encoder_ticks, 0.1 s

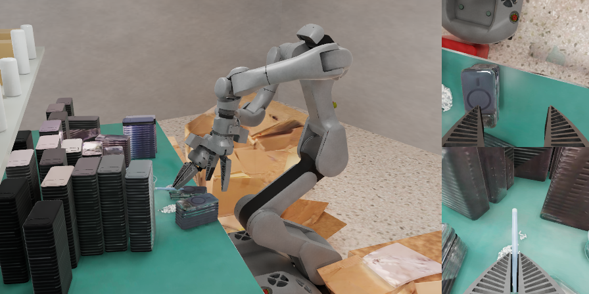R joints -49 -6 -39 -103 57 -58 -56, 608 72 89, 71 18 -68, 25 -97 1, 7. L joints -48 60 129 -100 16 -38 -60, 522 294 183, 17 4 -98, -21 98 0, 96. Camera 1012 1684 855, -32 -88 -34, -94 34 0
1488,1983,1603,880,2695,1392,1408,7,1503,2736,3518,911,2230,1616,1361,96

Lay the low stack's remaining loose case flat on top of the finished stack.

1540,2086,1613,1020,2664,1375,1421,0,1503,2737,3518,911,2230,1616,1361,96
